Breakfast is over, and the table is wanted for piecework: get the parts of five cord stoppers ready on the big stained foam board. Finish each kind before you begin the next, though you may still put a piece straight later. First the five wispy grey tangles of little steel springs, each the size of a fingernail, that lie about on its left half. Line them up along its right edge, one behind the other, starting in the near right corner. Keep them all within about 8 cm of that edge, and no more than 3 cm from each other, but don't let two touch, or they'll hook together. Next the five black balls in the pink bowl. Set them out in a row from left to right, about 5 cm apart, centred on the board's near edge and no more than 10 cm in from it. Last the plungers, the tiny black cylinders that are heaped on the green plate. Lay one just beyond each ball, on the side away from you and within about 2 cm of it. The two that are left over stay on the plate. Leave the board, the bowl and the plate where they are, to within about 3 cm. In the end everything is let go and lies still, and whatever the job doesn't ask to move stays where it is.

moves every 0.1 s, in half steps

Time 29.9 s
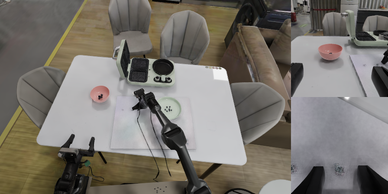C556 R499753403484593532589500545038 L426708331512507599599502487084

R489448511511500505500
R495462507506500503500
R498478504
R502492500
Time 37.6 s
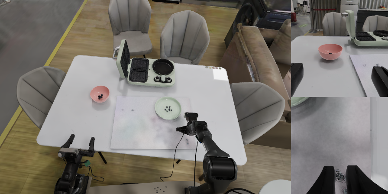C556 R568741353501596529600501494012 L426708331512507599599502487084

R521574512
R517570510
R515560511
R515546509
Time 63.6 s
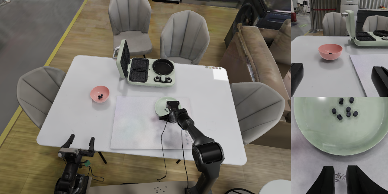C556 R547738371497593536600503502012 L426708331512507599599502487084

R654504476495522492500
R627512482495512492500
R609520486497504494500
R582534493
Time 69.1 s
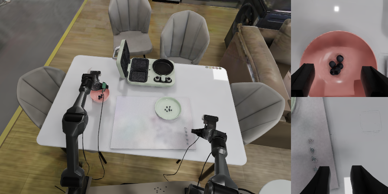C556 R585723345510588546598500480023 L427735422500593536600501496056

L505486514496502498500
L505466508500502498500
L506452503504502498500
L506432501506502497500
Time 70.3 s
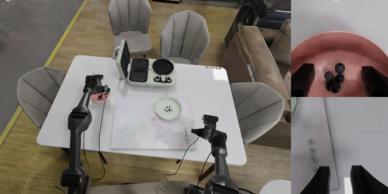C556 R585723345510588546598500480023 L427746425501596529600501495056

L504412498512502499500
L502440498508500499500
L502468500
L500486502
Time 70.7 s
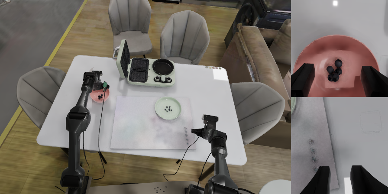C556 R585723345510588546598500480023 L428737425501595533600501495056

L500496502
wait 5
L500508496500500500495
L499518490498500502495
L496540478493498507494
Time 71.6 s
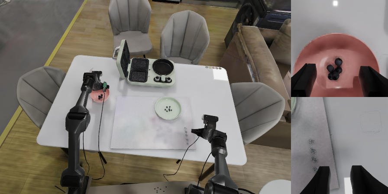C556 R585723345510588546598500480023 L428738424501595532600501495051

L493558468489494509494
L491562469489494511494
L495558470491496511494
L498544482495498509494
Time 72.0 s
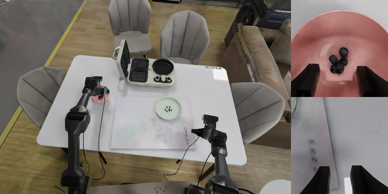C556 R585723345510588546598500480023 L426746418496596527600504498042

L499534490497500506494
L500526498498500504494
L498526500498502502494
L498528500496502502494
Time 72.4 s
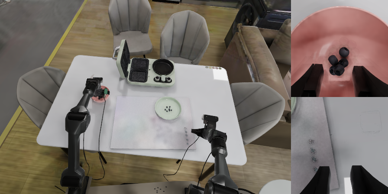C556 R585723345510588546598500480023 L426748419496596528600505499033

L498532498496502502494
L498532496494502505495
L498528496494502505500
L497526494494502505500
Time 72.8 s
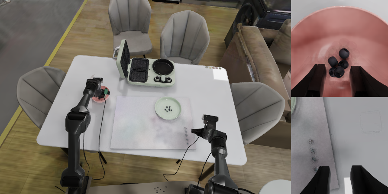C556 R585723345510588546598500480023 L426749419496596528600505499028

L497524494
L499522494496502502495
L499522494496502502495
L500520496496502502494
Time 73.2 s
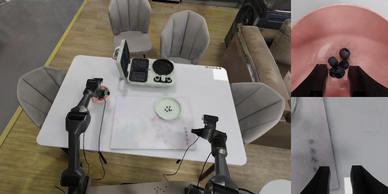C556 R585723345510588546598500480023 L426750419495596527600505498023

L500516496496500502494
L500510498498500502494
L500502498498500500494
L500502498498500500494
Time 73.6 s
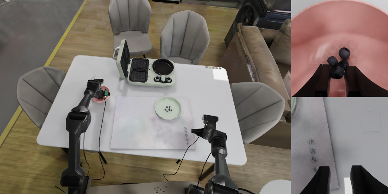C556 R585723345510588546598500480023 L426751418494596527600507498015

L500502498498500500494
L500502498498500500495
L500502498498500500495
L500502498498500500495
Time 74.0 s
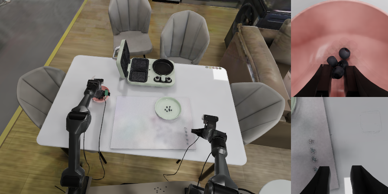C556 R585723345510588546598500480023 L426751419494596527600507498013

L500502498500500500507
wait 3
L500490498
L500478498
L500446496
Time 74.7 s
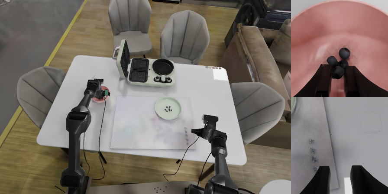C556 R585723345510588546598500480023 L426751418494596526600507498013

L499416494
L511402485
L520398480504502500500
L542424458504510498500
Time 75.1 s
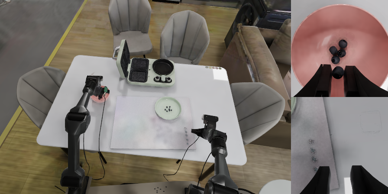C556 R585723345510588546598500480023 L427740415494597524600507497013

L559452440502516498500
L583480414500528498500
L601496400500538498500
L614504389500548498500
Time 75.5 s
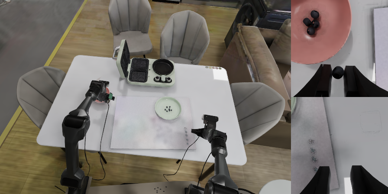C556 R585723345510588546598500480023 L440738400497598522598507482013

L620506387500552496500
L620508385497556494500
L618510383495556494500
L618512381495556494500
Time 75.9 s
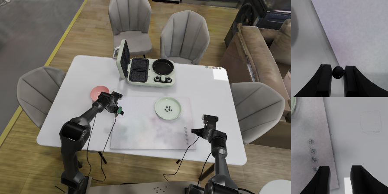C556 R585723345510588546598500480023 L458739379505598519588505452013

L617514379496554496500
L617516379494550497500
L616518381494544497500
L604518390493534495500
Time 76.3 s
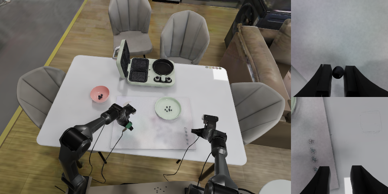C556 R585723345510588546598500480023 L476740360510599514570503429013

L593518399493526495500
L577524417496512496500
L564528432
L548540449
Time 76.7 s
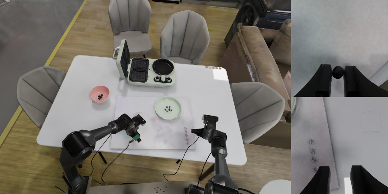C556 R585723345510588546598500480023 L488743346513598512563501423013

L533550465
L518562480
L509570491
L504560496
